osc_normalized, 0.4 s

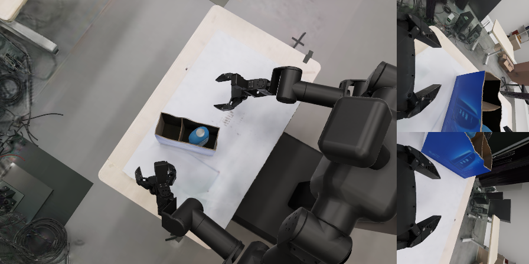R 477 -113 71, 71 37 -60, 47 -88 1, 108. L 522 278 79, 59 -38 -72, -72 -66 -24, 108. Camera 298 303 1442, 10 -17 -98, -85 -53 1

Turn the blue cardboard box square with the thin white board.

[0.079, 0.167, -0.181, -0.001, 0.013, 0.025, -1.00, 0.119, -0.048, -0.170, 0.062, 0.005, -0.077, -1.00]
